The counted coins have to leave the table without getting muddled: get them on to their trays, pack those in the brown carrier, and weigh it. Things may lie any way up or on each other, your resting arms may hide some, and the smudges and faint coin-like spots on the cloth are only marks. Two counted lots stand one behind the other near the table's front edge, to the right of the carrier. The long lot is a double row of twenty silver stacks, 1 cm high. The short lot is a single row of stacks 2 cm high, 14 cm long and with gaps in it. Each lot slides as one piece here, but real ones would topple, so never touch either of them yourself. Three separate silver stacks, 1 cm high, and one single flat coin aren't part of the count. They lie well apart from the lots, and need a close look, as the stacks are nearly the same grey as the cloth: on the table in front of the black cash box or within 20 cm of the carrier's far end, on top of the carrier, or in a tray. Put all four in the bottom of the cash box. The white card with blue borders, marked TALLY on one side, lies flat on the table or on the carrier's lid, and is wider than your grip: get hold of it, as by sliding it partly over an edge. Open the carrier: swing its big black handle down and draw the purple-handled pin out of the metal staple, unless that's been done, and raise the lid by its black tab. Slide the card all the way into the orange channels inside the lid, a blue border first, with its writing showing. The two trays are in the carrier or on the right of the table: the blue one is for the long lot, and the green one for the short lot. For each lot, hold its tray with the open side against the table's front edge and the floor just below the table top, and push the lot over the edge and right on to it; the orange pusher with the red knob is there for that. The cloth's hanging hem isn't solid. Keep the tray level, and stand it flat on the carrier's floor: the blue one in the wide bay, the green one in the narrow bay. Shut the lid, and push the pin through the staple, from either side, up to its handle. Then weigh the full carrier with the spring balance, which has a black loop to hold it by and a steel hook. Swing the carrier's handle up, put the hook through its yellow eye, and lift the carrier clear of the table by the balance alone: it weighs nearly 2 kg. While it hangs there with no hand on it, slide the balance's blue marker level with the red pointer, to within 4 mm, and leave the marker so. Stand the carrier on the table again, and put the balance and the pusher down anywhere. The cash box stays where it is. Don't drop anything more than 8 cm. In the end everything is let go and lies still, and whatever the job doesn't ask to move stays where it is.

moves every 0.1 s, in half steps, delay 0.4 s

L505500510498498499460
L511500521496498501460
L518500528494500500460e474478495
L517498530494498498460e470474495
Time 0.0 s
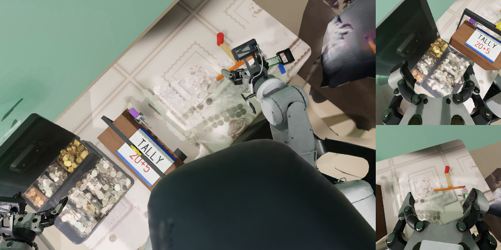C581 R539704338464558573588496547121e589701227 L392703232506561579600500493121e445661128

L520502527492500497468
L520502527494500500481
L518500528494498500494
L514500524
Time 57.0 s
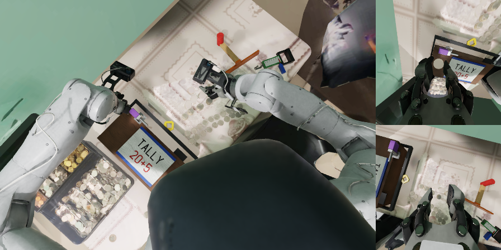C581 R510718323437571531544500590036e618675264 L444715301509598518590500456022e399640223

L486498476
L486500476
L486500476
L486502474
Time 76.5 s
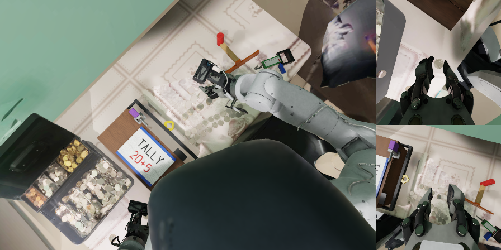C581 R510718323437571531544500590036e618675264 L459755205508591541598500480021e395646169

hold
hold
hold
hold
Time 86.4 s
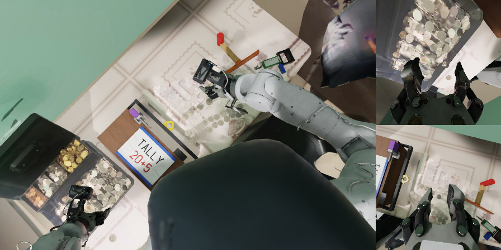C581 R510718323437571531544500590036e618675264 L417743214507595529599496491080e395612164

L509490469492490497500
L508492471494490498500
L506494479496494499500
L506494477494494498500
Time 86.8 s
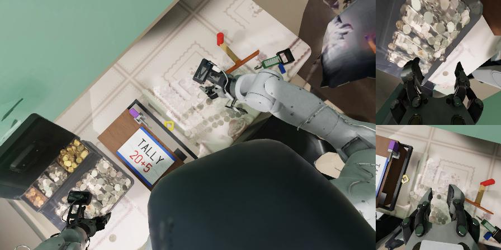C581 R510718323437571531544500590036e618675264 L419741209506596526600494497080e396609163

L508494473494492498500
L509494469494490498500e502484511
L509494469494490498500e502484511
L510492467492490497500
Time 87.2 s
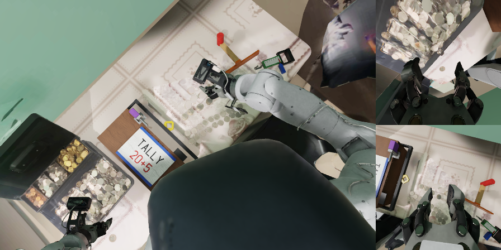C581 R510718323437571531544500590036e618675264 L421740204506597523600493504080e397606163

L509492469492490497500
L506496479496494501500
L505504481496494501500
L506512477496492501500
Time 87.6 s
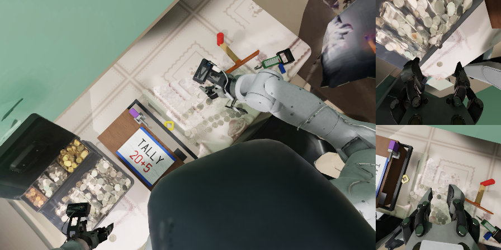C581 R510718323437571531544500590036e618675264 L422739199507598520599491511080e397603164

L507516475493490502500
L510516474493490502500
L512516474494492500500
L510516474494492500500
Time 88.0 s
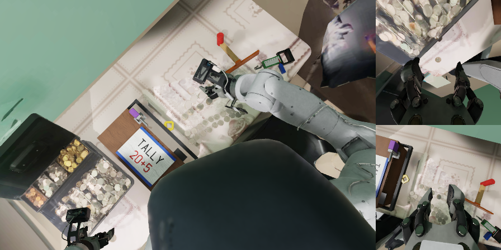C581 R510718323437571531544500590036e618675264 L424739194506598517598491517080e397602165

L505512481495494502500
L505514487497496503500
L504518489497496501500
L504518489497496501500
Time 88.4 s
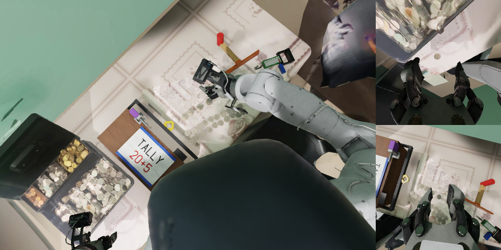C581 R510718323437571531544500590036e618675264 L425742190504599513597493523080e396606165

L502516490
L503514492497498501500
L501512492497496503500
L503512492
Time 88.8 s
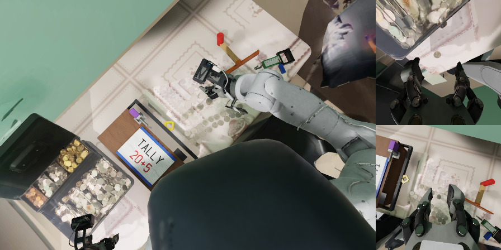C581 R510718323437571531544500590036e618675264 L426745187502599511596495527080e395610165

L504510495
L502510494497498501500
L500510494
L502508494
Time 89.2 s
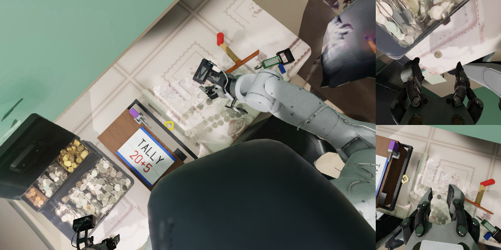C581 R510718323437571531544500590036e618675264 L426748186500599510596497529080e394613165

L500508494497498501500
L502508494
L502510494
L500510494497498501500
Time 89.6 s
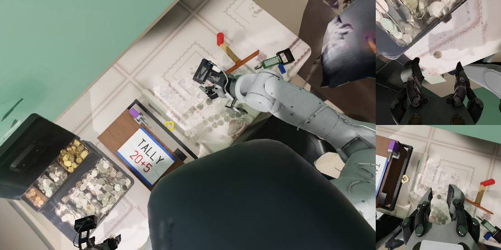C581 R510718323437571531544500590036e618675264 L427750185500600509595497530080e394615165

L500510494
L502508494
L502508494497498501500
L499504496
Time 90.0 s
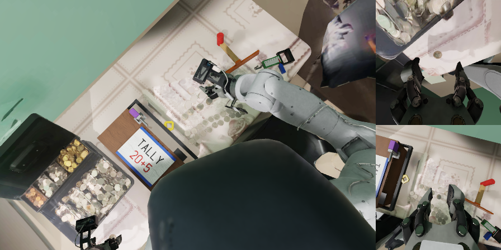C581 R510718323437571531544500590036e618675264 L427751184499600508595498531080e394617165

hold
hold
hold
L498512499
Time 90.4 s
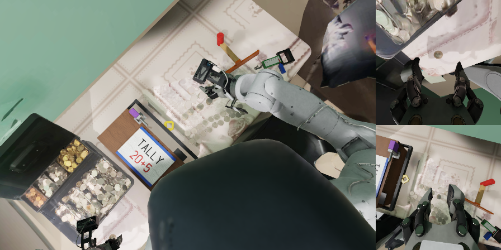C581 R510718323437571531544500590036e618675264 L427753183498600507595499532080e393619165

L496524499
L499530497
L499530497
L501524498
L501524498
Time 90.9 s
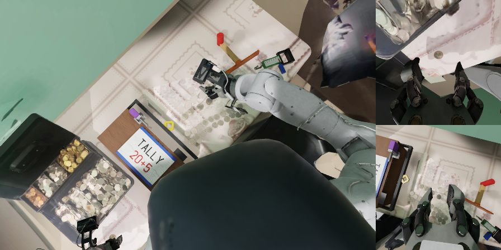C581 R510718323437571531544500590036e618675264 L427754183498600506595500533080e393621165

L501526498
L503528499
L503518499
L503508499500500500460
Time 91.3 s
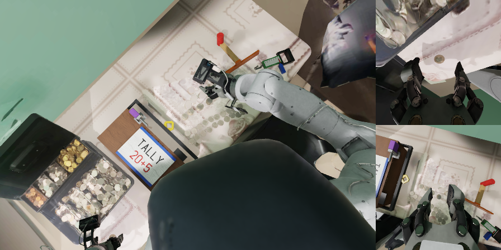C581 R510718323437571531544500590036e618675264 L426760183498600507595500533080e393626165

L501502498500500500460
L508498501501500498460
L500500500500500500460
L500500500500500500462
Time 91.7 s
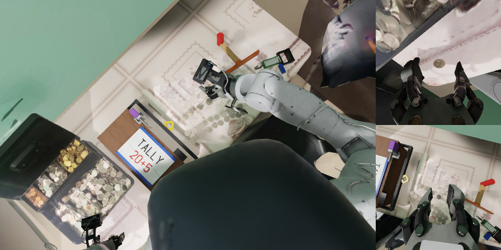C581 R510718323437571531544500590036e618675264 L426764182498600506595500533075e393630166

L500498500500500500475
L500498500500500500479
L500498500500500500479
L500486500500500500479
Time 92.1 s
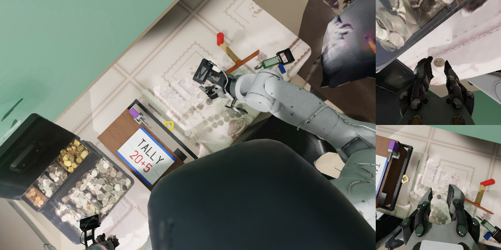C581 R510718323437571531544500590036e618675264 L425763182497600506595501533024e393629165

L500474500
L500468500
L500474500
L499476502
L499472502
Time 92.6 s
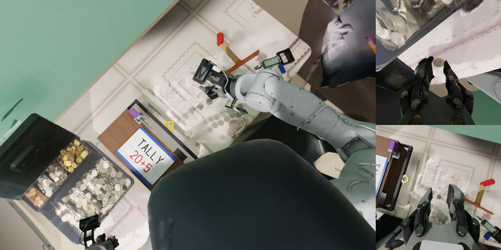C581 R510718323437571531544500590036e618675264 L425761182497600506594501533022e393627165

L501468503
L501474503
L499488502
L499496504
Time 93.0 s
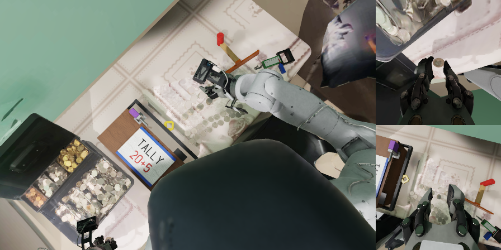C581 R510718323437571531544500590036e618675264 L425756182497600506594501533022e393622165

hold
hold
hold
hold
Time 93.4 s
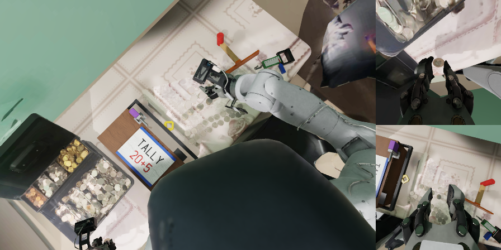C581 R510718323437571531544500590036e618675264 L425752182497600506594501533022e394618165

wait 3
L498490506
L496480511501500496490
L494474515
L491474514503500499490
L494474515503500497490
L494474515
